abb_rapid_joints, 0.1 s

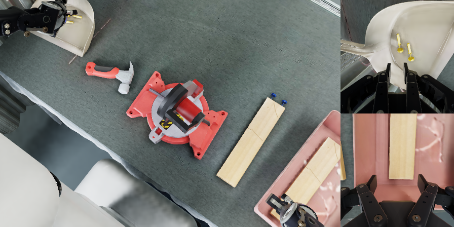R joints -83 -66 128 -100 -24 29 25, 341 -408 99, 21 -2 -98, -9 -100 1, 72. L joints -56 49 -89 -68 -70 -21 -46, 478 455 80, 42 40 -81, -84 -15 -51, 27. Camera 138 -179 1102, 24 16 -96, 56 -83 0
T_ROB_R: MoveAbsJ [-83.4,-65.6,128.0,-99.8,-23.7,28.6,24.6], vmax, fine, tool0;
T_ROB_R: g_MoveTo 71.7;
T_ROB_L: MoveAbsJ [-55.8,49.5,-89.2,-67.5,-70.2,-21.3,-46.3], vmax, fine, tool0;
T_ROB_L: g_MoveTo 26.6;

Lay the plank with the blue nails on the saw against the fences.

T_ROB_R: MoveAbsJ [-87.9,-65.0,127.0,-106.8,-24.8,35.7,27.4], vmax, fine, tool0;
T_ROB_R: g_MoveTo 76.9;
T_ROB_L: g_MoveTo 27.9;
